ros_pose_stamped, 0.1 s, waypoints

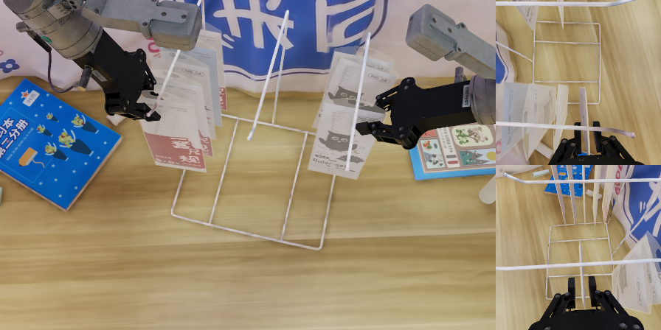R 484 -98 248, 11 78 -62, 98 -18 -4, 17. L 488 180 256, -9 -42 -90, -99 12 4, 16. Camera 139 42 884, 40 2 -92, 4 -100 0
right_pose: {position: {x: 0.4843, y: -0.0983, z: 0.2476}, orientation: {x: -0.696, y: -0.571, z: -0.322, w: 0.293}}
right_gripper: {position: 0.0167}
left_pose: {position: {x: 0.4878, y: 0.1804, z: 0.2557}, orientation: {x: 0.649, y: -0.728, z: 0.131, w: 0.179}}
left_gripper: {position: 0.0155}

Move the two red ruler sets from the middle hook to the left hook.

right_pose: {position: {x: 0.4847, y: -0.1083, z: 0.2576}, orientation: {x: -0.697, y: -0.570, z: -0.321, w: 0.293}}
right_gripper: {position: 0.0175}
left_pose: {position: {x: 0.4876, y: 0.1854, z: 0.2657}, orientation: {x: 0.652, y: -0.725, z: 0.128, w: 0.181}}
left_gripper: {position: 0.0169}
